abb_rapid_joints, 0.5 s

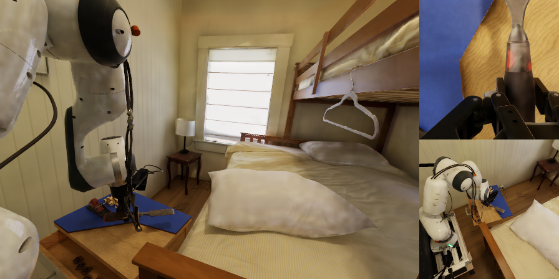R joints 19 28 7 -134 -33 164 -71, 455 245 36, 11 -4 -99, -78 -63 -6, 33. Camera 15 -280 538, 90 37 -24, 39 -92 7
MoveAbsJ [19.1,28.0,6.7,-133.6,-33.0,164.2,-71.3], vmax, fine, tool0;
g_MoveTo 33.4;

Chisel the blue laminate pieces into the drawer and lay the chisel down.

MoveAbsJ [12.3,31.3,2.6,-139.3,-55.9,175.3,-99.7], vmax, fine, tool0;
g_MoveTo 0.0;
